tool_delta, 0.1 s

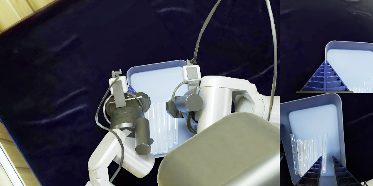R 121 1040 190, -13 97 22, 99 12 6, 26. L -32 1081 260, -1 66 75, 98 -16 15, 2. Camera 1120, 0 98 22, 100 0 0

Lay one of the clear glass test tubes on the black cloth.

R491496509499497503499 L500500500500500500498
